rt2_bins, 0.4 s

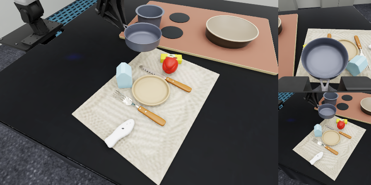R 464 2 124, 83 -16 -54, -19 -98 0, 12. Camera 702 -392 374, -25 53 -81, 92 40 -2

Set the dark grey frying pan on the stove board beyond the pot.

0 150 159 117 127 129 185 255
